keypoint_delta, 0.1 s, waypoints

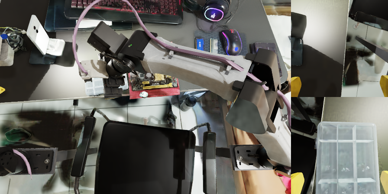R -138 502 210, -55 84 -2, -19 -11 98, 90. L -366 359 173, 19 98 2, 17 -1 -99, 94. Camera 559, 1 96 28, 100 -1 0

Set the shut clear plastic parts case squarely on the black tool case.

R503508505498502498498498506 L500500498503500498500500506
